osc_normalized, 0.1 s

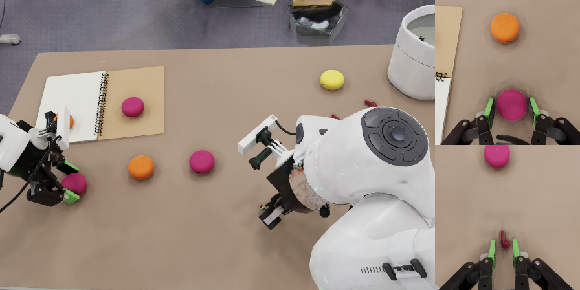R 373 -4 32, 28 33 -90, 76 -65 0, 28. L 420 377 14, 12 -39 -91, -96 -28 0, 55. Camera -12 18 694, 61 10 -78, 7 -99 -8

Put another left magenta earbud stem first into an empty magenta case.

[-0.003, -0.001, -0.030, 0.000, 0.000, 0.000, 0.31, 0.003, 0.002, -0.004, 0.000, 0.000, 0.000, -0.53]
